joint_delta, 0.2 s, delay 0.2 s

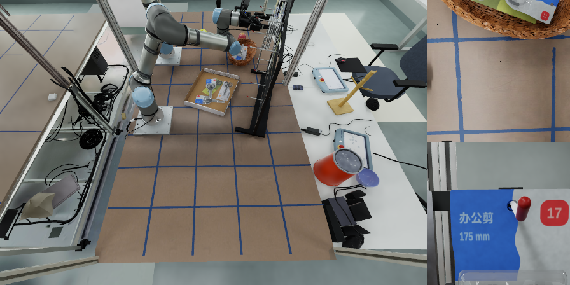R joints 116 -56 79 -204 -130 1, 750 -63 482, 96 -27 0, -27 -96 -1, 82. L joints -74 -84 -94 -92 90 16, 469 371 354, 0 0 -100, 0 -100 0, 87. Camera 433 -1113 997, -1 48 -87, 100 -1 -1

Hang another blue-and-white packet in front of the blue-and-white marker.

R499502497501500500464
